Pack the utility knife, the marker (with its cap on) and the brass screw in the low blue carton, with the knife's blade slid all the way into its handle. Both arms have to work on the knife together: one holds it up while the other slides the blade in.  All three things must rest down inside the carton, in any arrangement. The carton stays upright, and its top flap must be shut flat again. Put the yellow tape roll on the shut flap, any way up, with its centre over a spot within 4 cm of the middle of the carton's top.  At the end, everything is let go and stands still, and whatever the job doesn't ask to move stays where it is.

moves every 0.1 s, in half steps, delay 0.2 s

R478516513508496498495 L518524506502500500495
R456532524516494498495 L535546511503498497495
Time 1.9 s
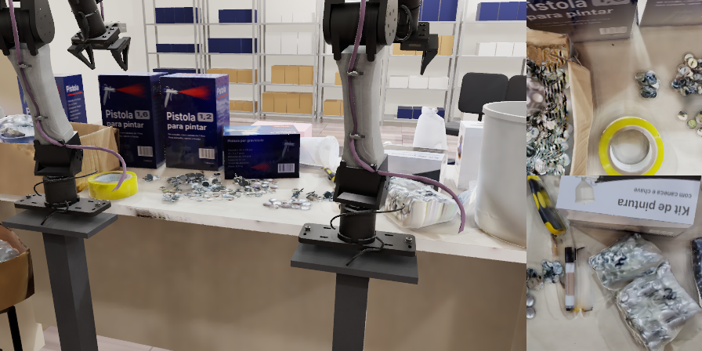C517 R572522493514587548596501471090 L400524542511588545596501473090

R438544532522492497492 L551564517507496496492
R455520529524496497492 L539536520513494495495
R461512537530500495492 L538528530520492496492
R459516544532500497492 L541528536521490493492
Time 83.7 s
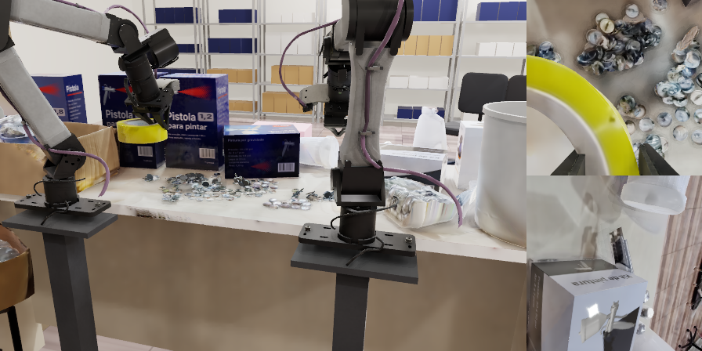C517 R547554527512572568512431571089 L436558523515587546594501466023

L566488522501518496490
L570488519501520494490
L574486520501522494490
L592484526501526496490
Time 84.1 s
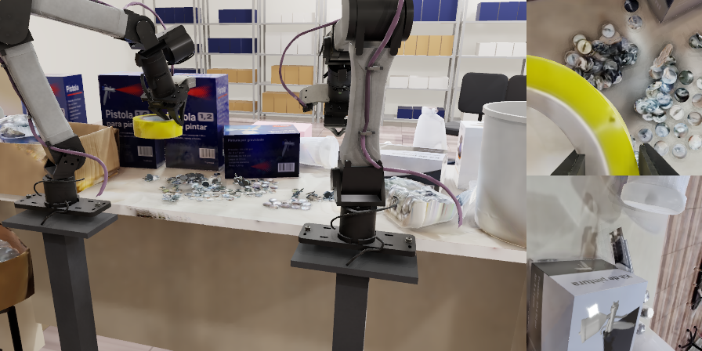C517 R547554527512572568512431571089 L446556527518587545592502460023

L576488520501522494490
L574488518501522494490
L576488520501524494490
L590486527499528496490
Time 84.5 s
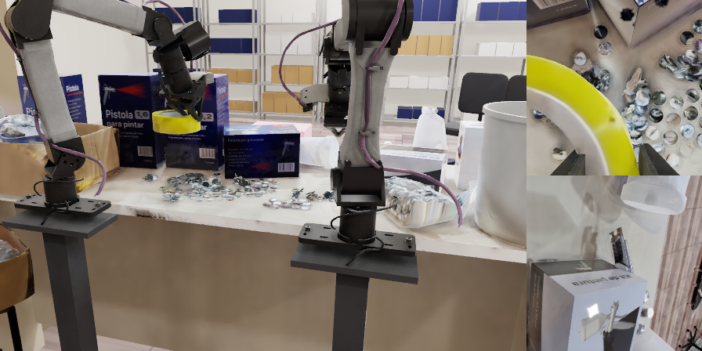C517 R547554527512572568512431571089 L457554531522587544588502452023

L572492519499524496490
L570494521499524496490
L573496523499526496490
L587494532499530496490
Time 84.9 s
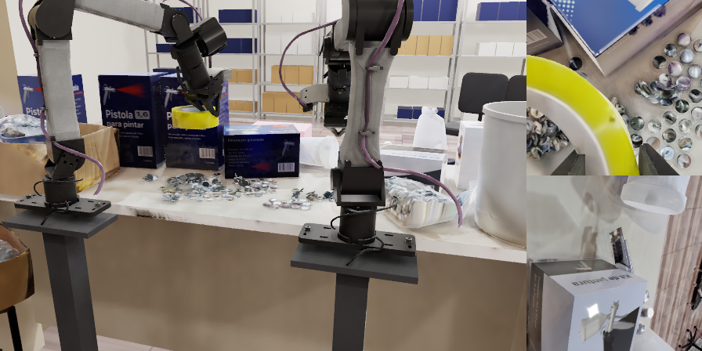C517 R547554527512572568512431571089 L468552536526587542583502445023

L568500522499526496490
L563504525497526497490
L565504533497526497490
L580502546499526496490
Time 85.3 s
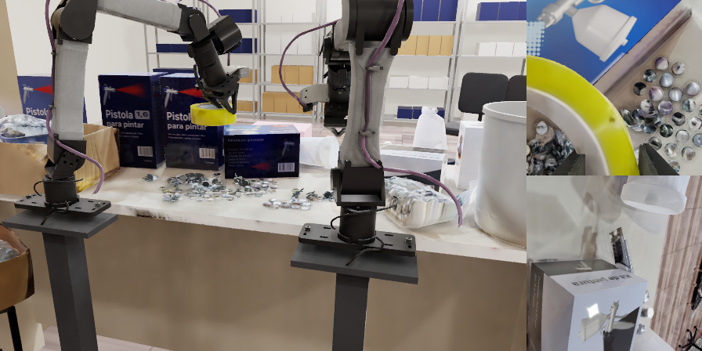C517 R547554527512572568512431571089 L478552541531587540577502436023

L561506533497522497490
L549514536498522498490
L547514543496524499490
L560514558497526497490
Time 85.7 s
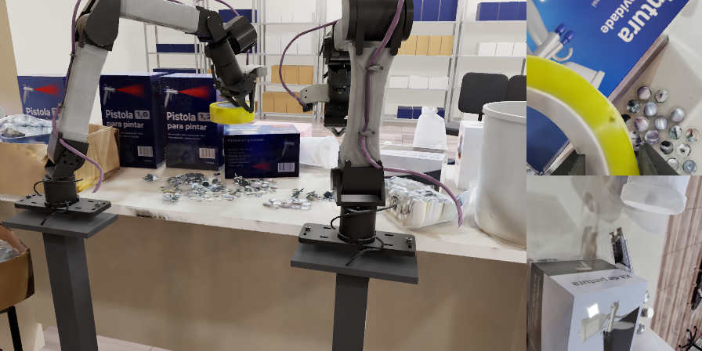C517 R547554527512572568512431571089 L490552546535586537570502429023

L549514544497522497490
L542524534496520499490
L537526527496516499490
L540524530495514497490
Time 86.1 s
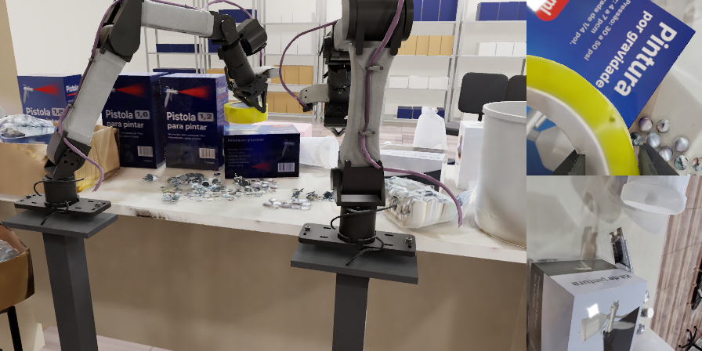C517 R547554527512572568512431571089 L498553555538586534564502423023

L533526529495512497490
L525524527496510499490
L519520522496510499490
L514514515495508497490
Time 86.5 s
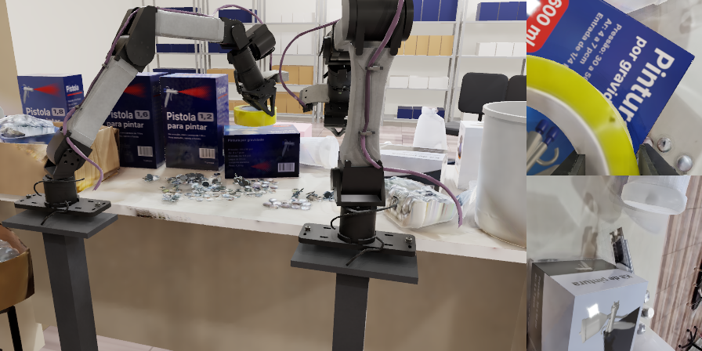C517 R547554527512572568512431571089 L504556559540586532561502421023

L508516510495508497490
L506520509495506497490
L508524510497506497490
L511526512497504497490
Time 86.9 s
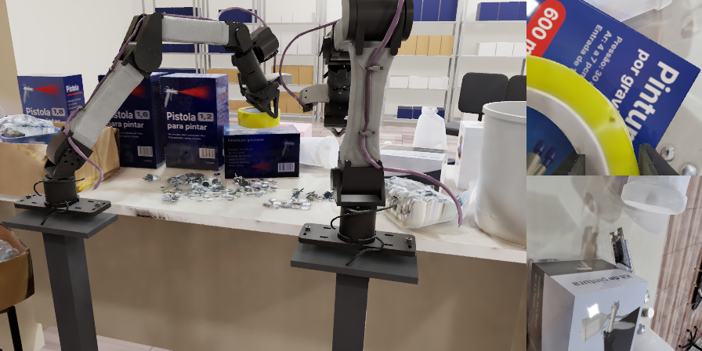C517 R547554527512572568512431571089 L506558561540586531560502420023

L511526514497504495490
L511520514499504494528
L511514514499504494528
L511510512498504492523
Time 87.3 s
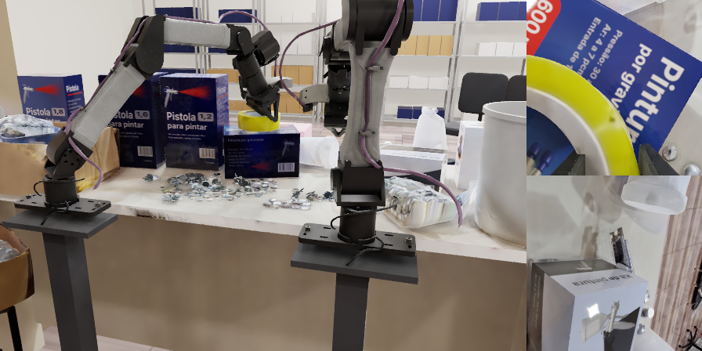C517 R547554527512572568512431571089 L506560561539587530559502420027

L506514509497504495500
L503518505495504497500
L501520504494504499500
L499522504494502499500
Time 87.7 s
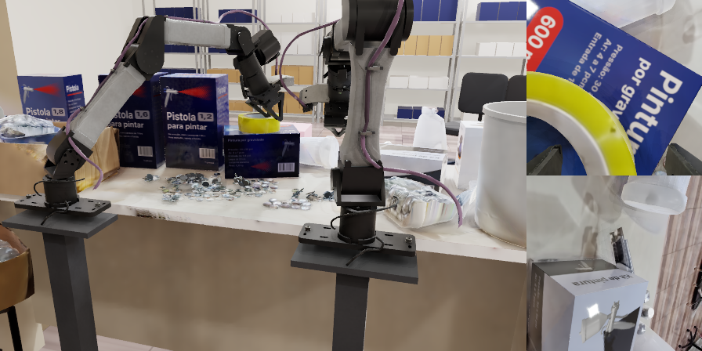C517 R547554527512572568512431571089 L507559562541585532559502419050

L500520500494502499500
L502516498
L503510495
L501510496
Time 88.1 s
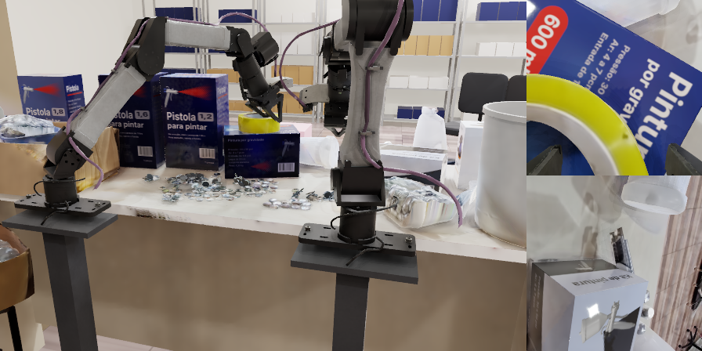C517 R547554527512572568512431571089 L507560563542585530559500419050

L499510496
L497508497
L497504497
hold
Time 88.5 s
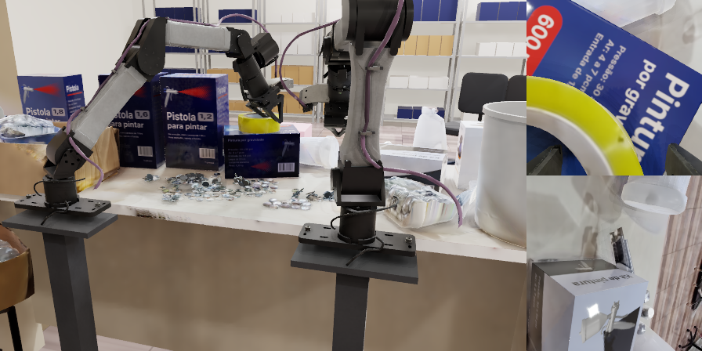C517 R547554527512572568512431571089 L507561563542586530558499419050

hold
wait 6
L488478492
L478456486
L469436480
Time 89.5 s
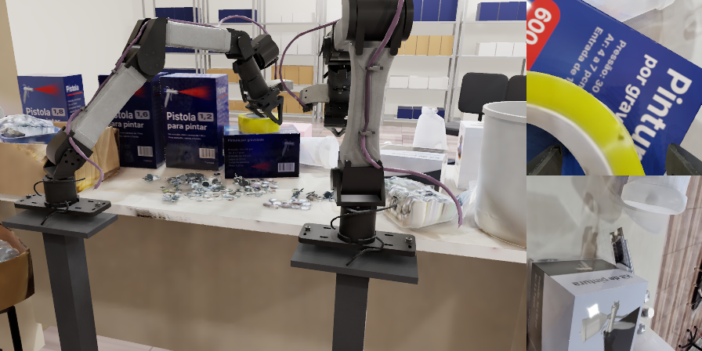C517 R547554527512572568512431571089 L507562563542586529558499419050

L463408473
L451384464505500497519
L441376456505500497519
L429378448503500497531
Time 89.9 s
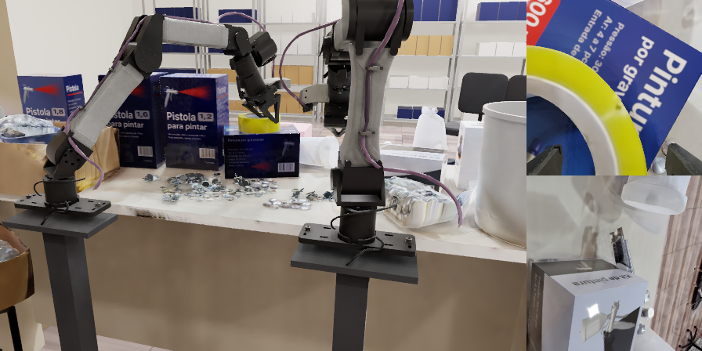C517 R547554527512572568512431571089 L503556560541587528558499419059

L426384445502500500521
L444420459500500500511
L464454475
L477484489
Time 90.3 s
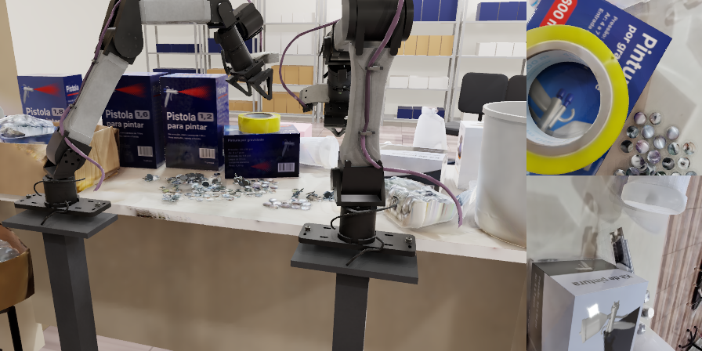C517 R547554527512572568512431571089 L495539553543585530558499419089

L484494493
L485492495
L489488498
L492486500
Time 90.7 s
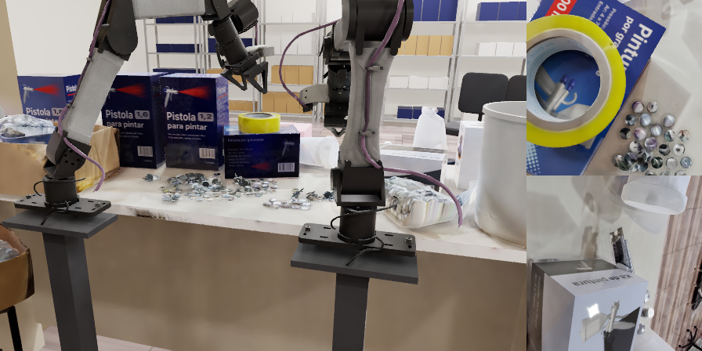C517 R547554527512572568512431571089 L493539552541586529558499419089

L494484499
L498484498
L500490500
L502496500
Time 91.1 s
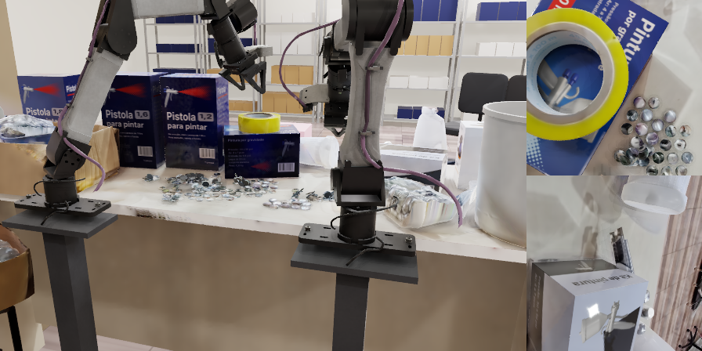C517 R547554527512572568512431571089 L492537551542586530558500419089

hold
hold
hold
hold
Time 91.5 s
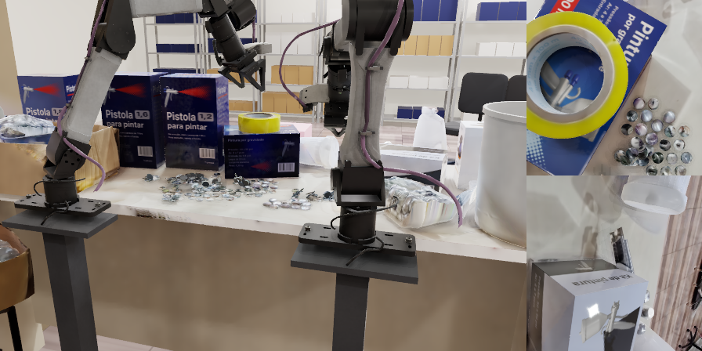C517 R547554527512572568512431571089 L492537551542586530558500419089

hold
hold
hold
hold
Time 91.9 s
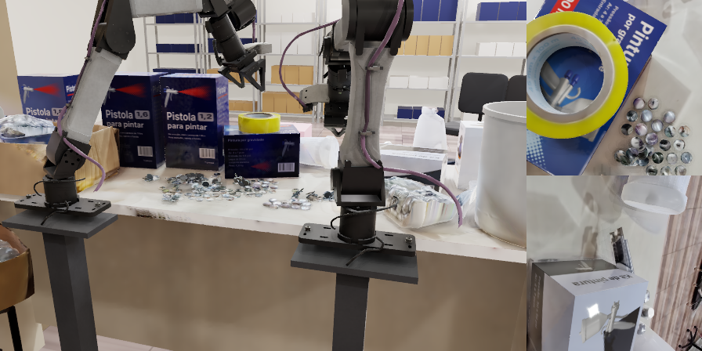C517 R547554527512572568512431571089 L492537551542586530558500419089

hold
hold
hold
hold
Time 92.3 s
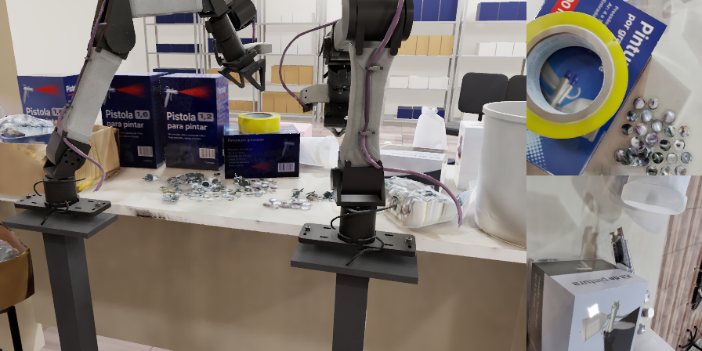C517 R547554527512572568512431571089 L492537551542586530558500419089

hold
hold
hold
hold
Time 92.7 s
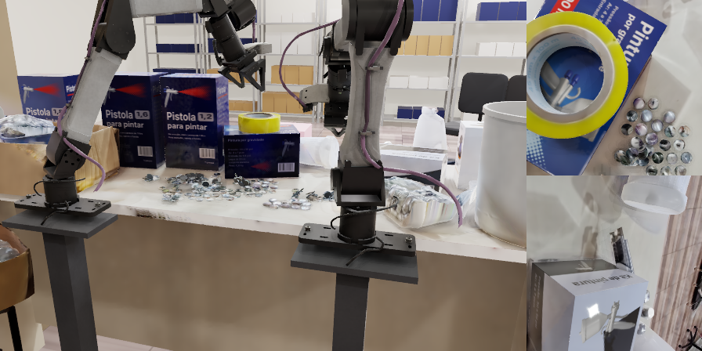C517 R547554527512572568512431571089 L492537551542586530558500419089

done
